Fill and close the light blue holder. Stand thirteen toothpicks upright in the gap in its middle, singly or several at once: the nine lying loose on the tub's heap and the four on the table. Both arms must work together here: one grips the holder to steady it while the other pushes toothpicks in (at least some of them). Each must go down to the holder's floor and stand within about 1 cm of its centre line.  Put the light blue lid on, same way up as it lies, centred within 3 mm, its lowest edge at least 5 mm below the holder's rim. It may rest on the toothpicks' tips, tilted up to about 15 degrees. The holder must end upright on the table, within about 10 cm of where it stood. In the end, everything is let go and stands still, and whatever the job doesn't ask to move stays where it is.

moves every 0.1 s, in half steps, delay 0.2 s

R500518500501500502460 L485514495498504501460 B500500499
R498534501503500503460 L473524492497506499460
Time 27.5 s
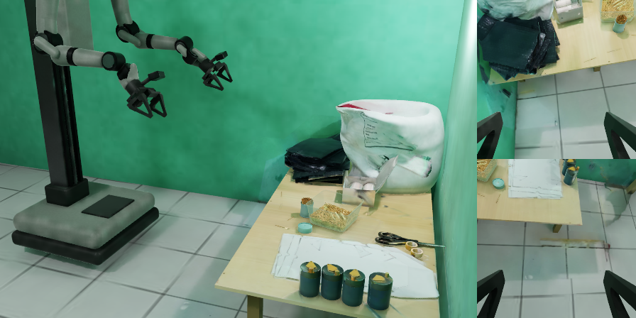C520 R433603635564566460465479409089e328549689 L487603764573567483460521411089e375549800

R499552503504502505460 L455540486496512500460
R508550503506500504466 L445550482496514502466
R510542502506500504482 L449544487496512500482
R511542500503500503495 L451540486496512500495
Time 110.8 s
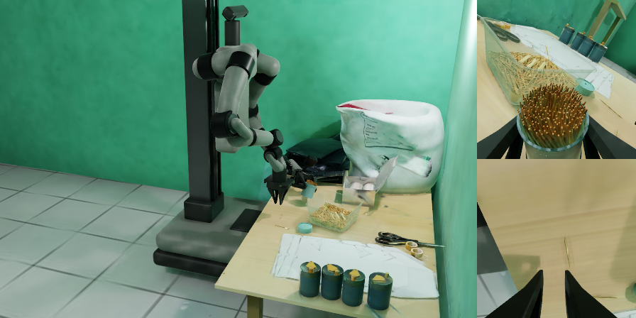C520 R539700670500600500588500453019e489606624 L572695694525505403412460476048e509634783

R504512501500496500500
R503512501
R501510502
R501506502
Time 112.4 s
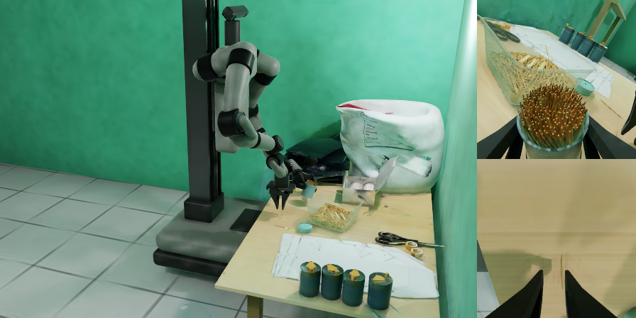C520 R541707671500600500595500468019e494605625 L572695694525505403412460476048e509634783

R501514497
R502510499
R501506502
R504506499
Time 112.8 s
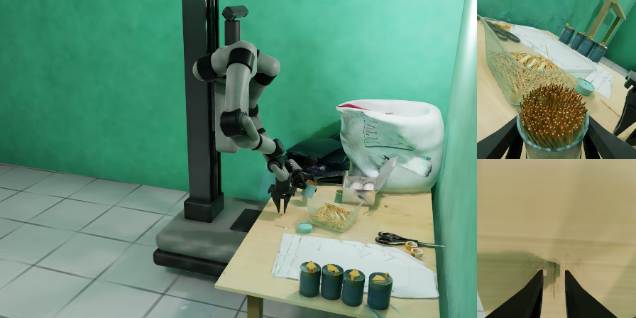C520 R541710671500600500596500471019e496606626 L572695694525505403412460476048e509634783

R505508496
R504508499
R502506499
R504504499
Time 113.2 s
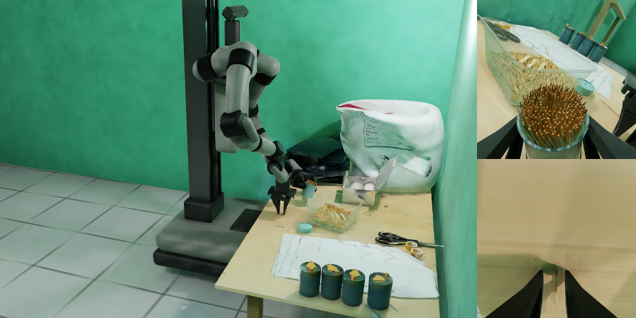C520 R541711671499600500596501471019e496607626 L572695694525505403412460476048e509634783

R504504499
R502504499
R502504499
R502504499
R502504499
R502504499
R502504499
R502504499
R502504499
R502504499
R502504499
R502504499
R502504499
R502504499500502500495
R502504499500502500495
R502502499499502498492
R501498496499500498494
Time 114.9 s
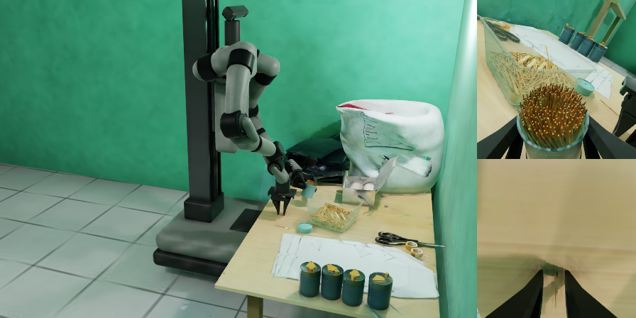C520 R541711671499600501596501471015e496607627 L572695694525505403412460476048e509633783

R501496497499500498494
R503498497499500498495
R503498497499500498495
R503498497
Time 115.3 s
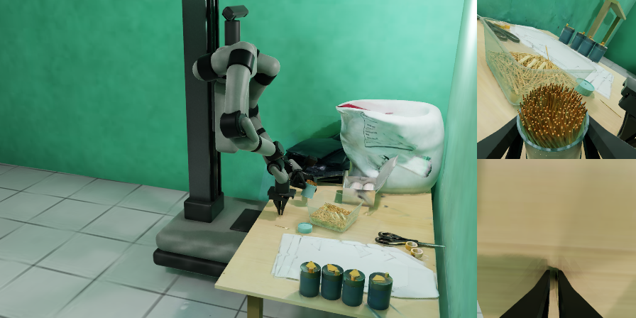C520 R540711671499600501596502471004e496607627 L572695694525505403412460476048e509633783

R507498495
R507498495
R507498495
R508480497
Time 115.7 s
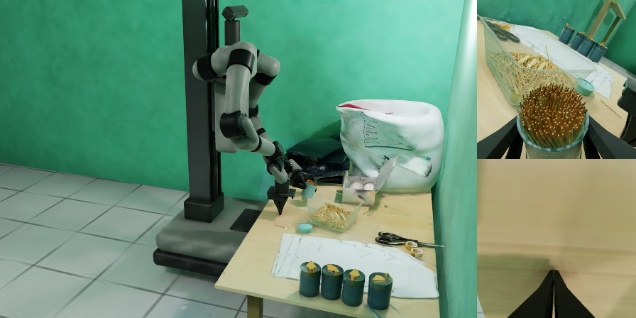C520 R540711671498600501596502471001e495607626 L572695694525505403412460476048e509633783

R509464497501502496500
R521440505508506493500
R526430501512512491500
R540426505517516488500
R544428510520516484500
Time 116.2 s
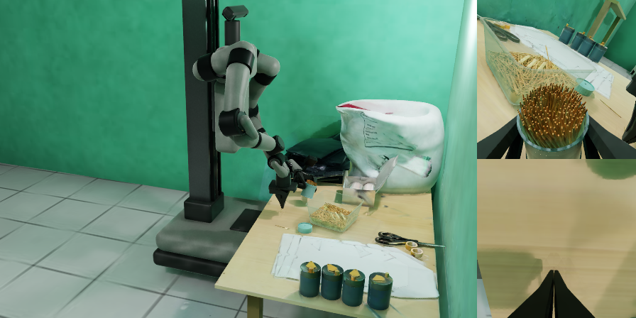C520 R544702675504600508595499468001e494604624 L572695694525505403412460476048e509633783

R542432517524516483500
R532438524527516486500
R532440524527516486500
R539438524524514485500
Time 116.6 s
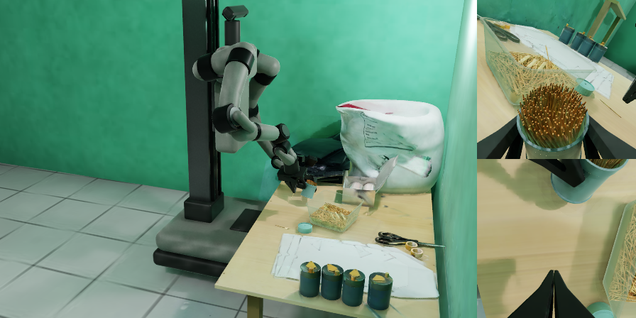C520 R557685678521595524589492455001e489601620 L572695694525505403412460476048e509633783

R541442524525514487500
R543442525527516486500
R535460521521514488500
R520480520516508492500e504496499
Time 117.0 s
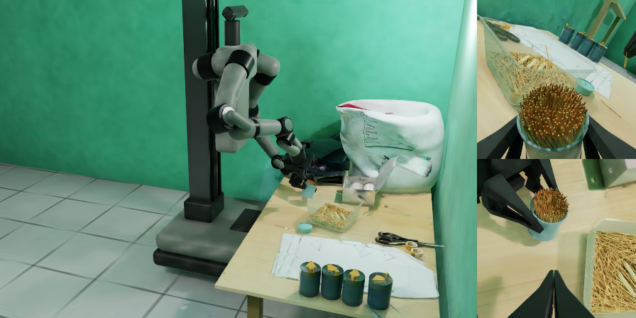C520 R567674682534587536583490445001e486601619 L572695694525505403412460476048e509633783

R515488518513506495500e508492499
R518488508509504495500
R515486507505502496500
R511496507504502499500
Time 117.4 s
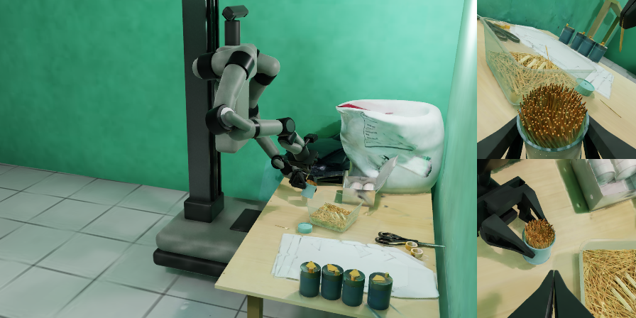C520 R570671685541581542580491441001e486601619 L572695694525505403412460476048e509633783

R508502510506504498500
R510502511506504498500
R505506515506502500500e511500502
R509504514506502498500e511498502
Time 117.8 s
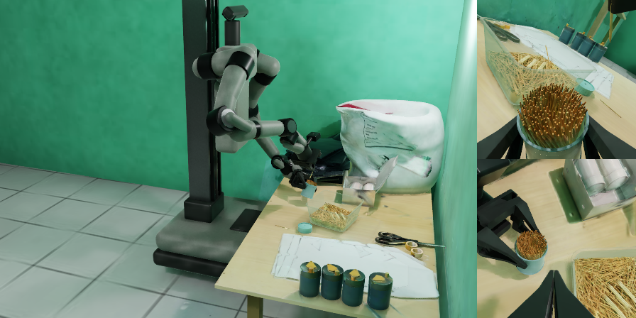C520 R573671687544579543579490439001e486603620 L572695694525505403412460476048e509633783

R507500508
R506494506
R503494503
R500496500
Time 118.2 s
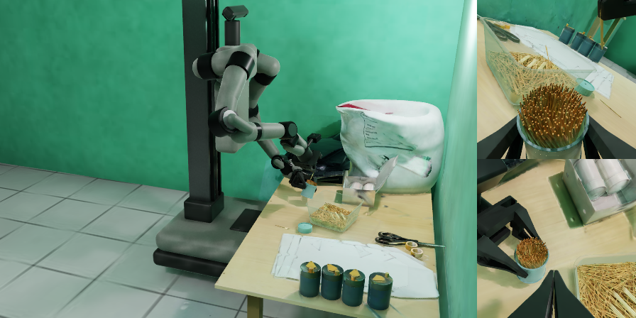C520 R574672688545578545578491438001e487604621 L572695694525505403412460476048e509633783

hold
hold
hold
hold
hold
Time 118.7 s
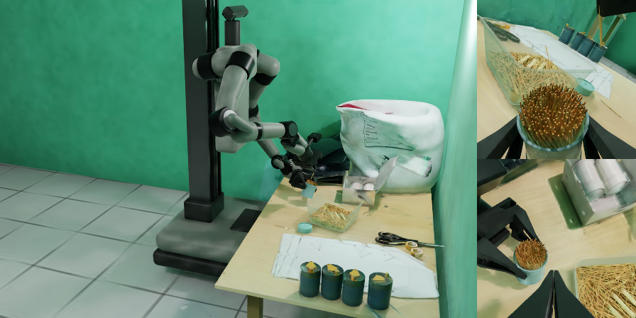C520 R574672688545577545578491438001e488604621 L572695694525505403412460476048e509633783

hold
R503498508508504497500
R505498513512506493500
R504502522517512489500
R503506526522514485500
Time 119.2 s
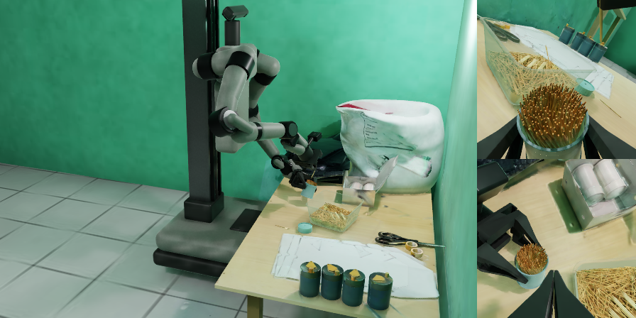C520 R576671690548574548577491436001e486605621 L572695694525505403412460476048e509633783

R503512533526516484500
R504514528525516487500
R502510523516510492500
R504506518514508491500
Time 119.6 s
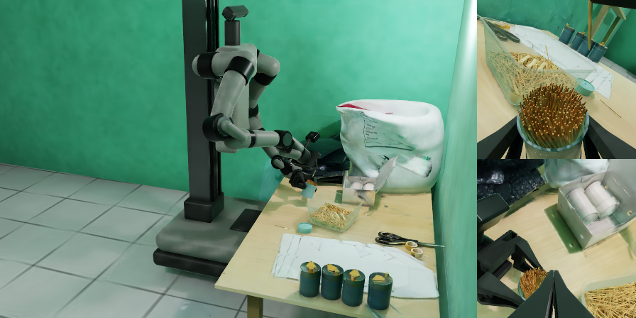C520 R577672696561559553568495427001e481611625 L572695694525505403412460476048e509633783

R507504514513508489500
R503512514512508491500
R503510514511508494500
R505504507505506496500
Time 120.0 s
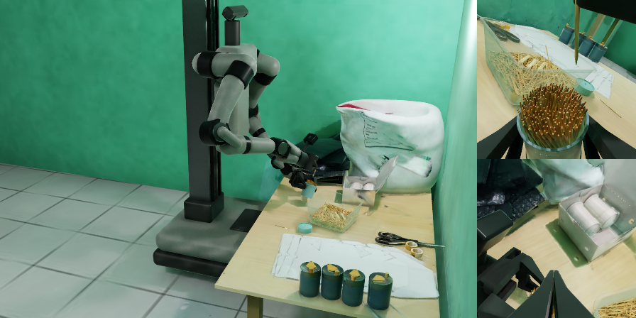C520 R577674699567549555564498423001e479615628 L572695694525505403412460476048e509633783

R503504508506504494500
R505504509508506493500
R502510510509506495500
R501504508505502496500
